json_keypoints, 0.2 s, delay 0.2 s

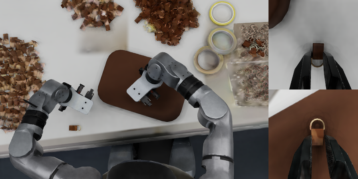R 256 26 50, -35 34 -87, 71 71 0, 16. L 226 243 13, -9 -20 -98, -90 43 0, 14. Camera 151 -13 872, 14 8 -99, 2 -100 -8
{"right": {"points": [297.2, -14.9, 154.2, 242.8, 13.6, 49.6, 268.3, 39.1, 49.5]}, "left": {"points": [236.7, 266.5, 129.8, 210.2, 250.2, 12.6, 241.1, 235.4, 12.7]}}

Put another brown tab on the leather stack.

{"right": {"points": [262.7, -31.3, 162.0, 203.6, -16.6, 58.0, 212.3, 2.7, 57.9]}, "left": {"points": [235.9, 265.6, 126.9, 213.2, 246.9, 9.9, 234.4, 236.7, 9.8]}}
